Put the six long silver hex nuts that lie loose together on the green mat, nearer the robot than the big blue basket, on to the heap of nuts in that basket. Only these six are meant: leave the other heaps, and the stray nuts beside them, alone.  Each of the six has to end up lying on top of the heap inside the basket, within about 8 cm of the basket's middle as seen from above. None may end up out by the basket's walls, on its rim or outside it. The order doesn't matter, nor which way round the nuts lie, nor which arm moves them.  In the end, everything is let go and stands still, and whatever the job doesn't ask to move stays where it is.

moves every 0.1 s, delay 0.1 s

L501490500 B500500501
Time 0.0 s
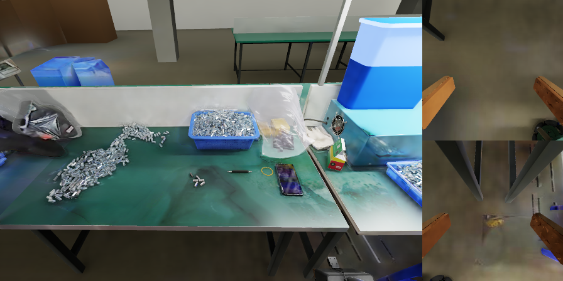C538 R600715322500585552600500500072e608644207 L391724296498586550600501502072e390642184 E500538

R499498503 L505478504
R499497504 L508463505500496498500
R499498503 L511452505498493496500
R499498502 L513447507498490495460
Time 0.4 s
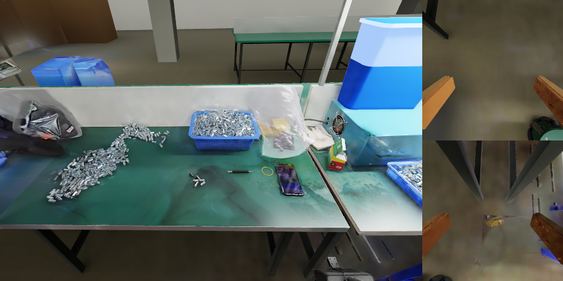C538 R600715322500585552600500500072e608644207 L392713295497588548600500506072e392642184 E500538

R500499502 L512447507498489495460
L514447509498489494460
L515447510498488494467
L516446512498488495479
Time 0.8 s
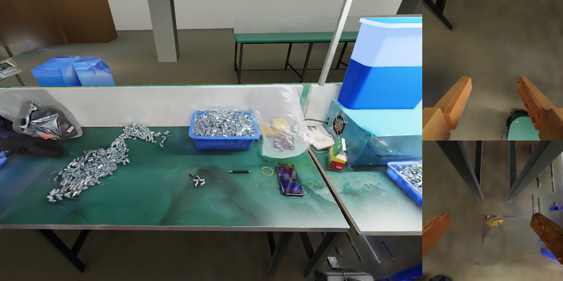C538 R600715322500585552600500500072e608644207 L396693295495591541597494524035e401644190 E500538

L516446513498489494490
L517447514498489494500
L517447515498488495500
L519447517499489495500
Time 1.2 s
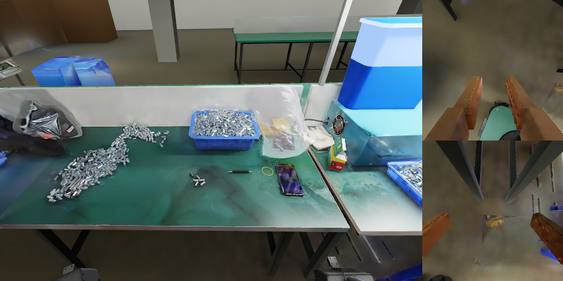C538 R600715322500585552600500500072e608644207 L402672298495594534590490542021e414645208 E500538

L520447518499489494500
L520448518498489494500
L521448519498489495500
L522449520499488495500
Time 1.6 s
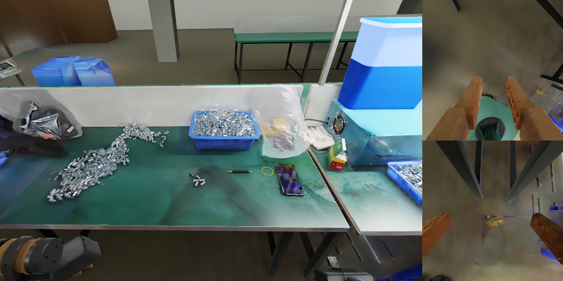C538 R601715322500585552600500500072e608644207 L409652303497596528580486558020e426639231 E500538

L523450521499488495500
L521457520499491496500
L518464518499493496500
L510479511500496498500
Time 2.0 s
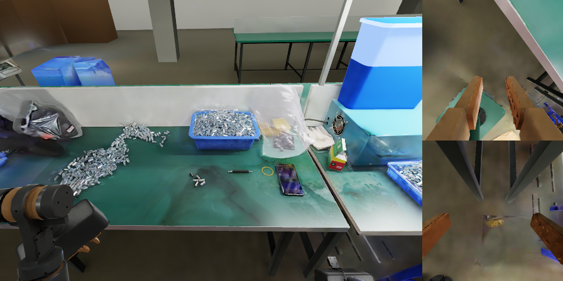C538 R601715322500585552600500500072e608644207 L417634310499597524569484570020e436628250 E500538

L503491506
L501497502
L501497502
L501497503
L501497503
L501498502
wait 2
B504498495
B509495490
B513493485
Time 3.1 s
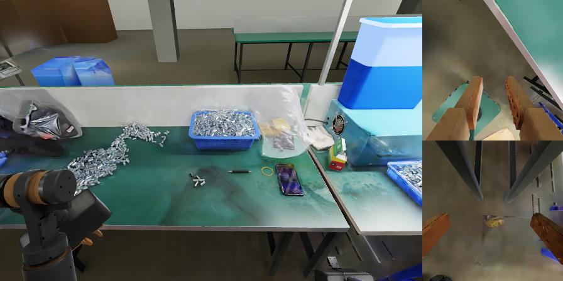C538 R601715322500585552600500500072e609644207 L419631312499597524567483572020e439624255 E500538

B516491483
B517490482
B517490481
B517490481
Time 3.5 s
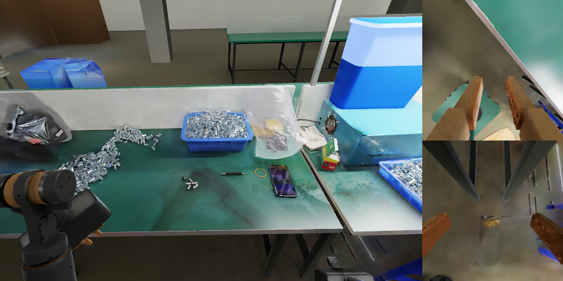C537 R605713325501585552600500498072e610642210 L423629319500597524569483570020e441622261 E500538

B517491481
B518491481
B518491481
B518491481
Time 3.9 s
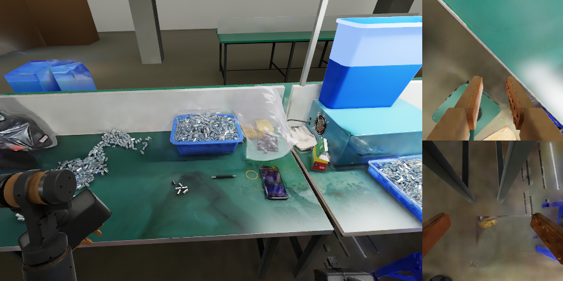C537 R603712328500585552600500500072e611641213 L422628318499597524567483572020e441621260 E500538

B518490481
B517490481
B517490481
B517490481
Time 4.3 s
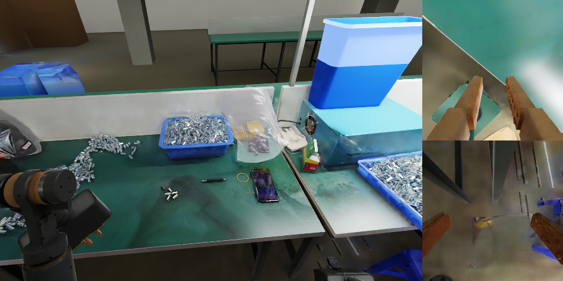C537 R604713327500585552600500500072e611642213 L422629318499597524568483572020e441622260 E500538

B517491481
B518491481
B518491481
B518491481
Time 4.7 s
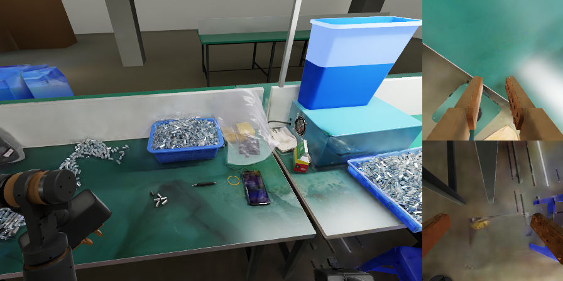C537 R604714326500585552600500499072e611643211 L423630318500597524568483571020e441623260 E500538

B518490481
B517490481
B517490481
B517490481
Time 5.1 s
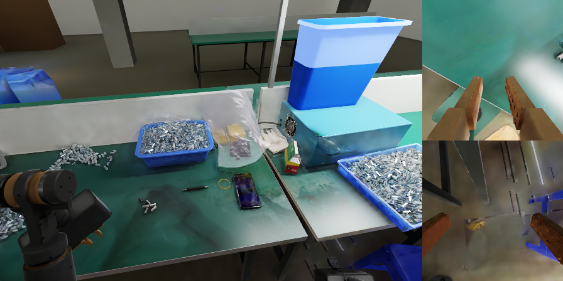C537 R605714326500585552600500499072e612643211 L423630317500597524568483571020e442623259 E500538

B517491481
B518491481
B518491481
B518491481
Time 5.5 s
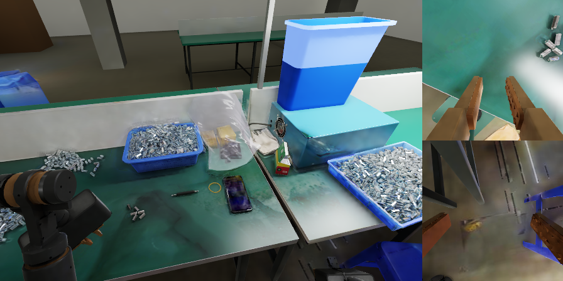C537 R604715328500585552600500500072e611644213 L422631318499597524568483572020e441624260 E500538

B518491481
B517491481
B517490481
B517490481
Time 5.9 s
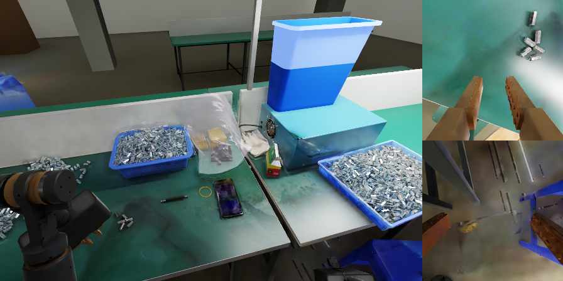C537 R601718328500585552600500499072e608647214 L420634321500597524568483571020e438627263 E500538

B517490481
B518491481
B514493486
B509496491
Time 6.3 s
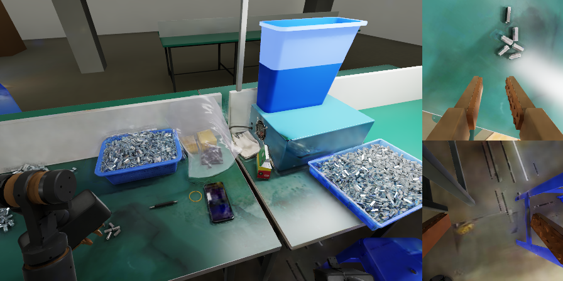C537 R602713322500585552600500499072e607641207 L420628314500597524568483571020e438622256 E500538

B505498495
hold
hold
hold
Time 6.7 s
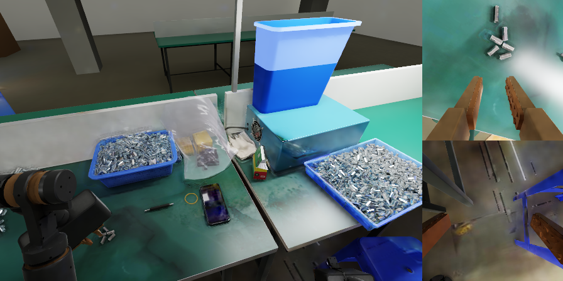C537 R602719325499585552600500501072e610648211 L420635314499597524567483572020e439628257 E500538

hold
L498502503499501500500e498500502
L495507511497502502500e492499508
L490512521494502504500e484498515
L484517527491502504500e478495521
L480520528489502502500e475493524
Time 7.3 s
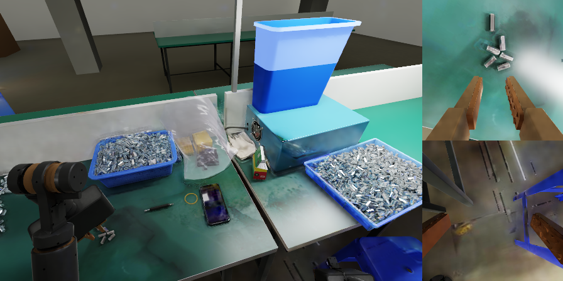C537 R602719325499585552600500501072e610648211 L418639320497598517570490571020e435627261 E500538

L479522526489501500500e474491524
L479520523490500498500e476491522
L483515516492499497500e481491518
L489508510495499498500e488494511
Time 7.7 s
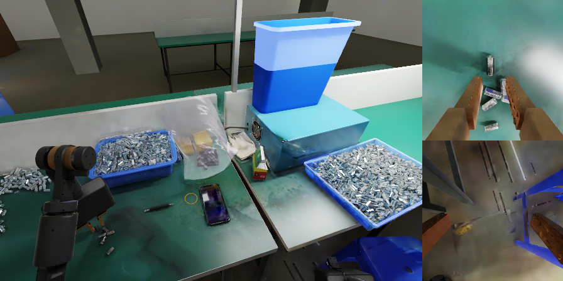C537 R602719325499585552600500501072e610648211 L409648330499600502571499570020e425624270 E500538

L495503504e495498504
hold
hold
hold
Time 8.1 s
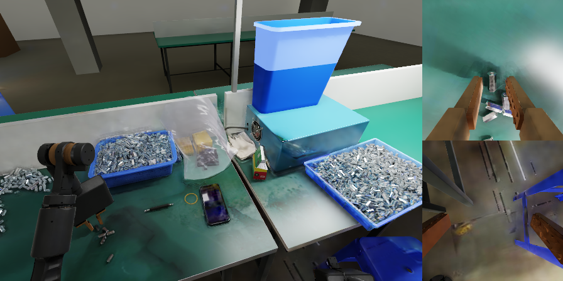C537 R602719325499585552600500501072e610648211 L408649332500600498571501571020e423623272 E500538

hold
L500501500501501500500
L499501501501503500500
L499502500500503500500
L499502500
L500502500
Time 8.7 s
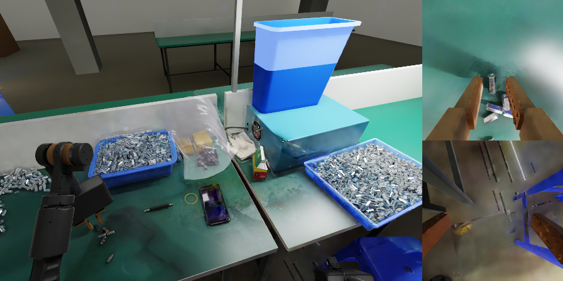C537 R602719325499585552600500501072e610648211 L407649332500600500572500569020e422623272 E500538

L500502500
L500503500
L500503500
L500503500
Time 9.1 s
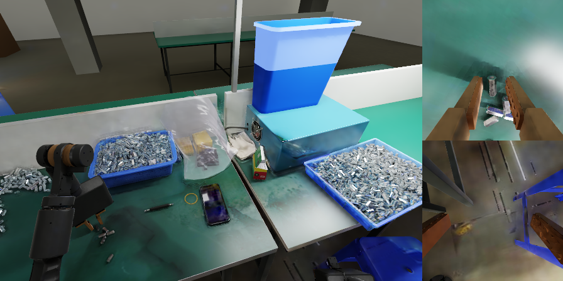C537 R602719325499585552600500501072e610648211 L407650332500600500572500569020e422623271 E500538

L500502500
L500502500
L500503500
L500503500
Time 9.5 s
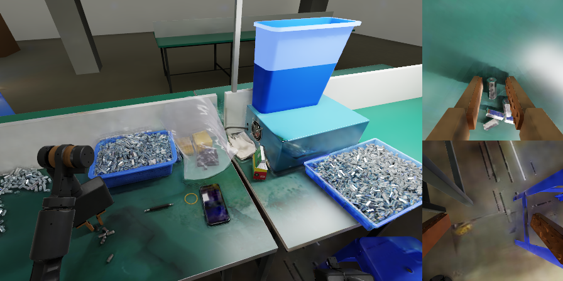C537 R602719325499585552600500501072e610648211 L407651332500600500572500569020e422624271 E500538

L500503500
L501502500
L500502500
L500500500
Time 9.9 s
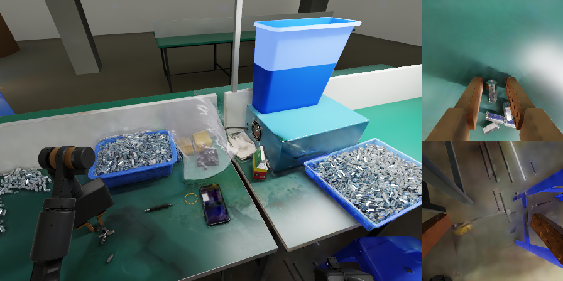C537 R602719325499585552600500501072e610648211 L407652332500600500572500569020e422624271 E500538

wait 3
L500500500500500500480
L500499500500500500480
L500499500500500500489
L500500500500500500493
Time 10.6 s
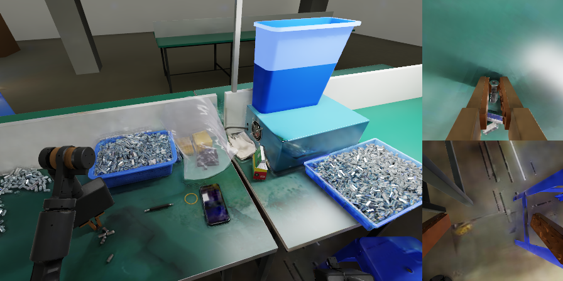C537 R602719325499585552600500501072e610648211 L407652332500600500572500569008e422624271 E500538

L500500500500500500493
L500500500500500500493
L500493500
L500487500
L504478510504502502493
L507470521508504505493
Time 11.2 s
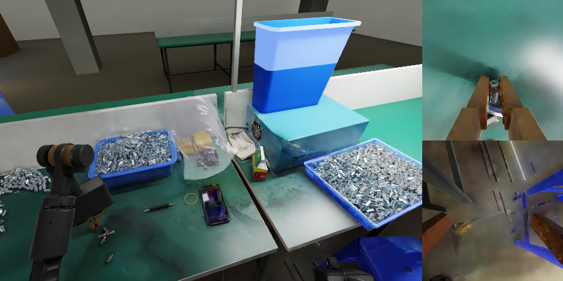C537 R602719325499585552600500501072e610648211 L407649333500600500573500569008e422623272 E500538

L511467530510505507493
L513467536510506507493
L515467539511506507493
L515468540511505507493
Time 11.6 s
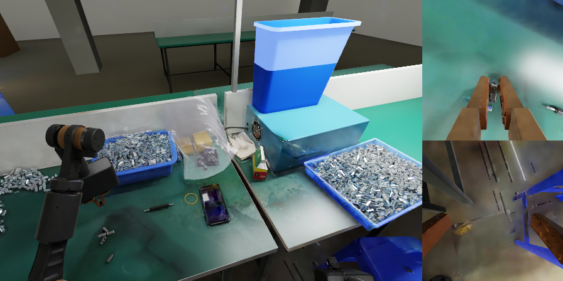C537 R602719325499585552600500501072e610648211 L411636346490599514578499563008e423617278 E500538

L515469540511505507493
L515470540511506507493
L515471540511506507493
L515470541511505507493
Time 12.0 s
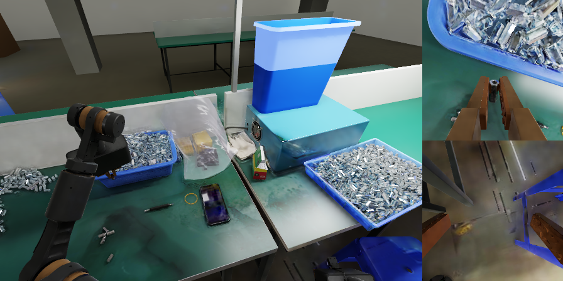C537 R602719325499585552600500501072e610648211 L417623363482593531583498556008e423608284 E500538

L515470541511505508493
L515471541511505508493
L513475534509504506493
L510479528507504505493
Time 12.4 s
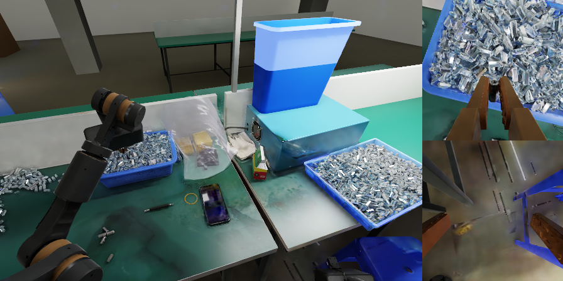C537 R602719325499585552600500501072e610648211 L422612381475585547587499549008e423600289 E500538

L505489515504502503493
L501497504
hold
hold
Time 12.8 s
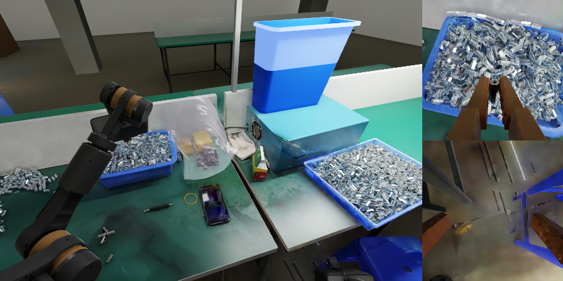C537 R602719325499585552600500501072e610648211 L424607387473581552588500547008e424596291 E500538

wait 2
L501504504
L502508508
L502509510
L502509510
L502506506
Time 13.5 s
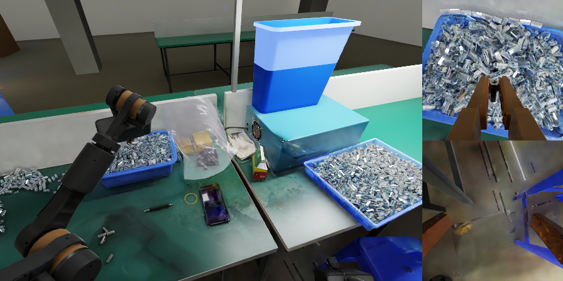C537 R602719325499585552600500501072e610648211 L425611390472581551588500547008e424596292 E500538

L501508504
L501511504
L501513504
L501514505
